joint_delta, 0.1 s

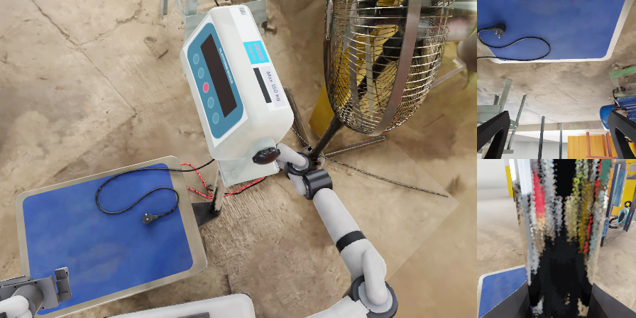R joints -57 71 -56 -93 83 -17 -66, 500 -176 601, 25 97 2, 97 -25 0, 33. L joints 51 76 111 -141 16 -67 -85, 279 253 507, 56 -2 -83, -3 100 -5, 89. Camera 111 -87 1440, 38 -14 -91, -17 -98 8

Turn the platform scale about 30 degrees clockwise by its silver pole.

R505548484488506483519467
